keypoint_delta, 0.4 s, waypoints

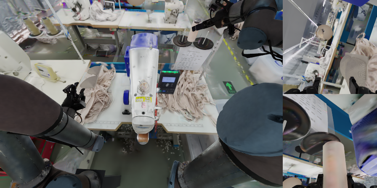R 301 289 657, -47 57 67, -82 -1 -57, 42. L -392 521 432, -3 11 99, 26 96 -10, 50. Camera 745, -2 81 58, 100 2 0

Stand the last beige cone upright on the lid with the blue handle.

R564439431468498478534499523 L500500500499496501501504500
